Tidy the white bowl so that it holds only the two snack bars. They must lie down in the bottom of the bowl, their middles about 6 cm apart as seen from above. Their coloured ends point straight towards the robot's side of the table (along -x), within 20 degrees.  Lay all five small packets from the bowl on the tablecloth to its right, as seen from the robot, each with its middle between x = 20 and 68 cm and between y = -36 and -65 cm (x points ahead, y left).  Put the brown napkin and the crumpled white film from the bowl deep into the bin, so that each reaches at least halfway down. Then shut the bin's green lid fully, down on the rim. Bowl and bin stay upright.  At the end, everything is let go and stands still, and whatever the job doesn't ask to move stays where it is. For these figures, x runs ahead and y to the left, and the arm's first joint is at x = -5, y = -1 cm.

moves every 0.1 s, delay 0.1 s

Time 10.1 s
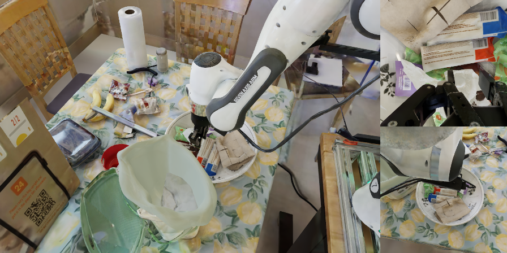C550 R508704405499600501453500412039e582556370

R512485489
R513494489497500498490
R511497490497500498490
R509496491497500499490
R507494493
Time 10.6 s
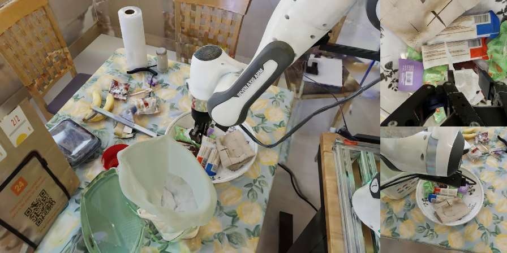C550 R509700404500600501453500412039e585553368

R505493497
R504494500
R503497501
hold
hold
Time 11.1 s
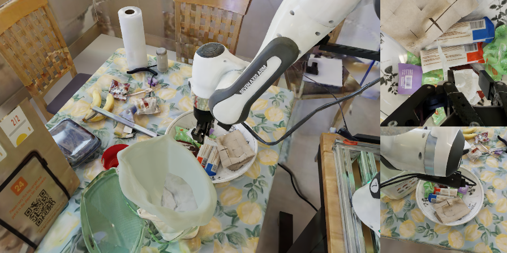C550 R510698402500600499453499412039e587551367

R498502500
R498502500
R498502501
R498502501
R498502501
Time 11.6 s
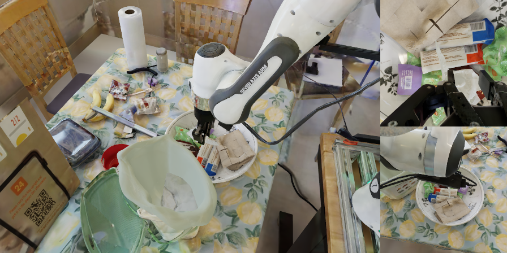C550 R511698402500600499453499412038e587550367

R498502501
R498502501
R498502501
R497487499500499500490
R496472498500496500490
R496449496500493500490
R498430494501491500490
R500417493501490499490
R502413491501490499490
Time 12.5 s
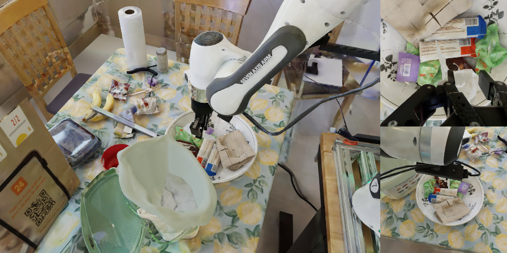C550 R508687401500600498460498409038e592547364

R501415486501489499490
R500419482500488500490
R495428470500488500490
R490436461500487499490
R486453456501489499490
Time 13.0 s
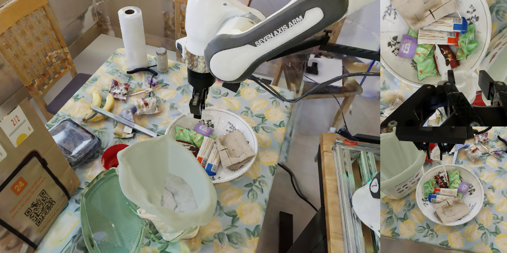C550 R505657395499600499474499404038e604538353

R484467455501490499490
R484478456500491499490
R489487470500495499490
R488490471500496499490
R486491468500496499490
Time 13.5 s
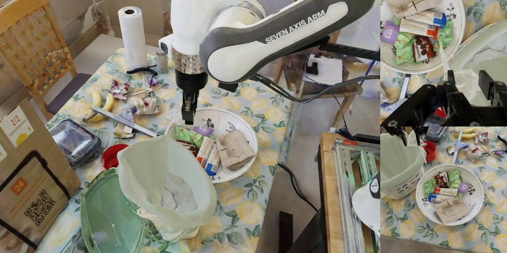C550 R499646379499600499487499401038e607536347

R483491461500495499490
R485493468500497499490
R484496467500497499490
R482499466501498499490
R479500461501497498490
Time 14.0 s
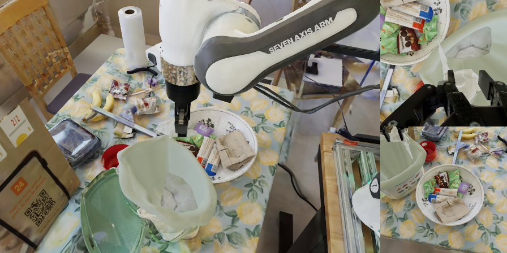C550 R493643366499600499495498400038e606536346

R483500470
R484512475502499498490
R485524481502499499490
R485534481502499499490
R485543487
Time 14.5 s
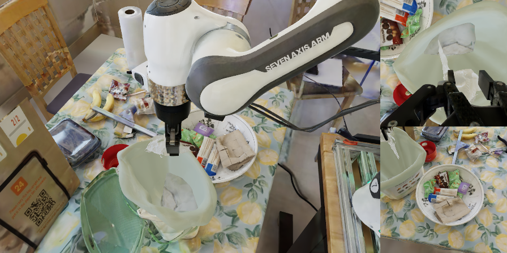C550 R489647354500600497501497400038e601538346

R487548492
R490551498503501501490
R493539501503502501490
R495539501503502501490
R496540502503502501490
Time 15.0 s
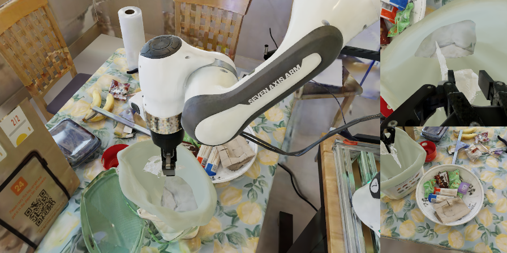C550 R486663351501600496503496400038e593542350

R497545502504502501490
R497536502504502501490
R497539502503502501490
R496541503503502501490
R496545503503502502490
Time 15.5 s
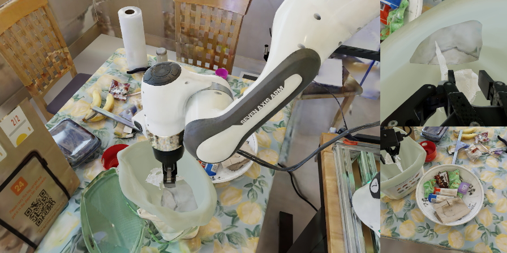C550 R486677350502600496503496400038e586547353

R496538503503502502490
R497536502503502501490
R497532502504502501490
R496528503504502501490
R495525502504502502490
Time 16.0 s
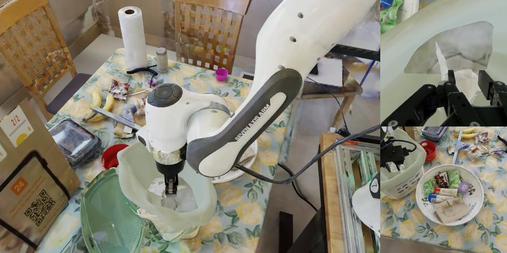C550 R487690350502600496503496400037e580552355

R494521503503502502490
R494517503503502502490
R494515503503502501490
R494513503504502501490
R493512503504502501490
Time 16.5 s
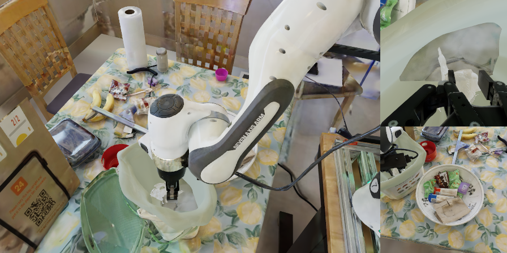C550 R487697350502600496502496400037e576555356

R493513503504501502490
R493513503503501502490
R494511503503501502490
R494508503503502501490
R494505503503502501490
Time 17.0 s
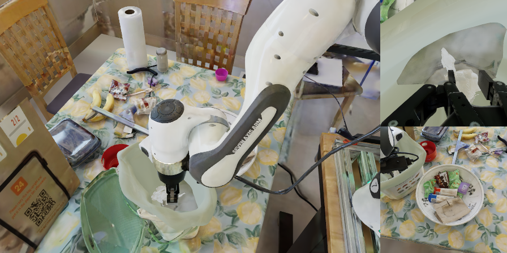C550 R487700350501600496502496400037e575557357

R493503503504502501490
R494502503504501501490
R494502503504501501490
R496503502503501501490
R497502501
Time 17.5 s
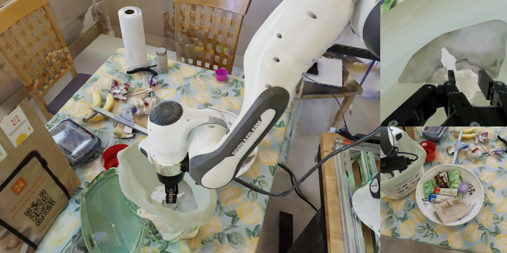C550 R486701351501600498502498400037e574557356

R498502501
hold
hold
hold
hold
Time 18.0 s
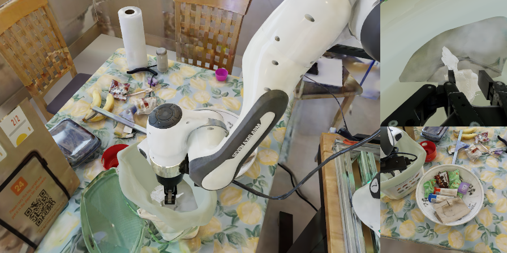C550 R485701351501600500501500400037e573558355

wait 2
R501499500499500500518
R501499500499500500518
R501499500500500500517
R501499500500500500508
hold
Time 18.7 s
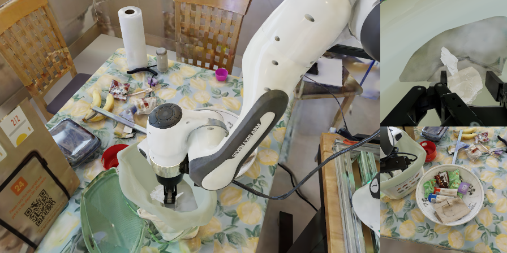C550 R485701351500600500501500400055e573558355

hold
hold
hold
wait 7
R501485500
R501470500
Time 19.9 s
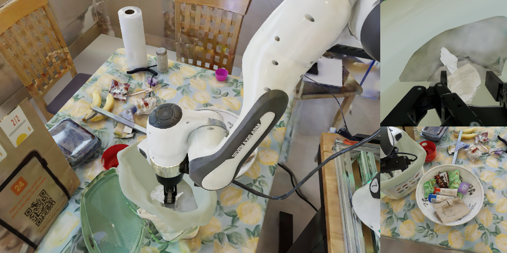C550 R485701351500600500501500400055e574557355

R501448500
R505432500
R508421501
R511418502498500498500
R519428517495505498500
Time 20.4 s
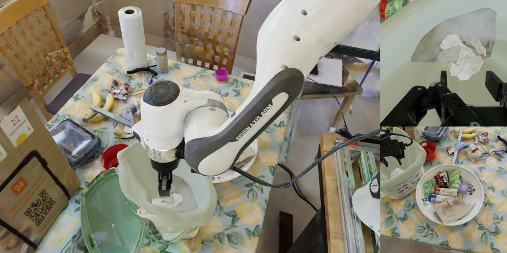C550 R482682352498600500499500400055e582550354

R525441531492509498500
R529465541491512498500
R529484544490513497500
R528496540489513497500
R525502537489513497489
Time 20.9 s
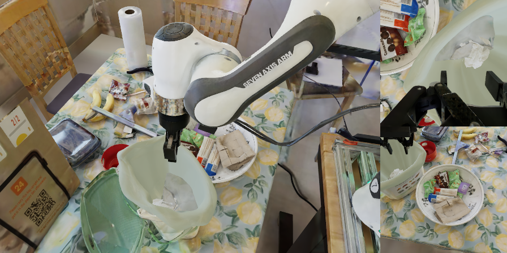C550 R489664366498600493483493402055e595542353

R523503537489513498489
R521502534489512498492
R520504534488513497500
R519507533488515497500
R514508524489512497500
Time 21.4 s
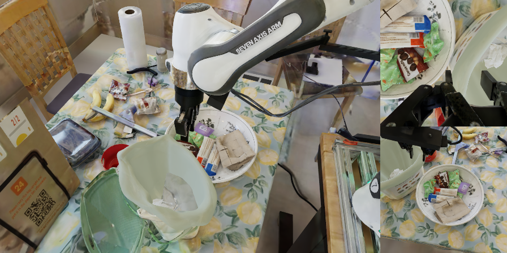C550 R498666382497598482463482409044e597541358

R510517521488513497500
R508525519486515496500
R504536516485517495500
R500543514484519494500
R495534507487514495500
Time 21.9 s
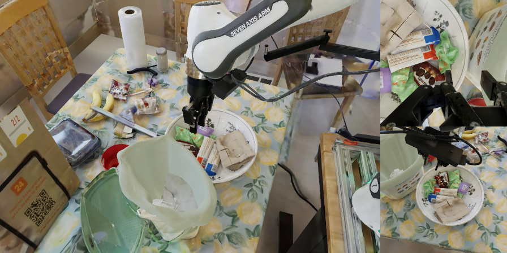C550 R505673392496596471445473421044e596544364

R490537501487513495500
R487538496488514495500
R487537494488514495500
R487540494489513495500
R486538494490512495500
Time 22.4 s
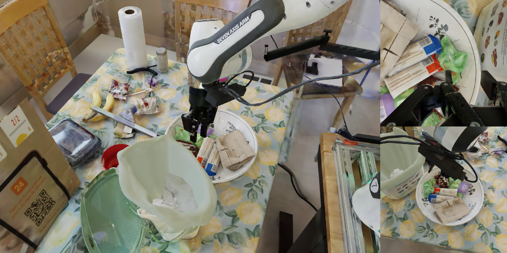C550 R506687392496591459430468436044e590551372

R486535495491511496500
R486531496492510497500
R486526497493508498500
R487521498494507498500
R488517499495506499500
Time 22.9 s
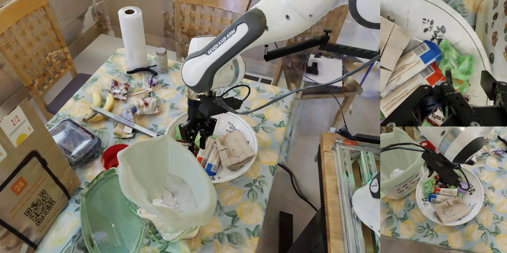C550 R504699390496588452422467447044e584559378

R489514499496506499500
R489513499496505499500
R490512499496505499500
R490512498496505499500
R491511498496504499500
